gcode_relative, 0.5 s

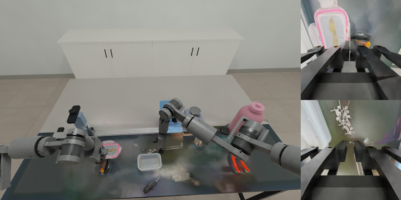R 500 -61 17, 1 1 -100, 99 -13 1, 17. L 425 257 79, 17 1 -99, -98 -5 -17, 2. Base. Camera 107 1 849, 70 0 -71, -1 -100 0

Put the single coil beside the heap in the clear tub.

T1 G91 G1 X-0.2 Y0.1 Z-0.5 A0.0 B0.0 C0.0 S2.3
T2 G91 G1 X0.0 Y0.0 Z0.0 A0.0 B0.0 C0.0 S0.0
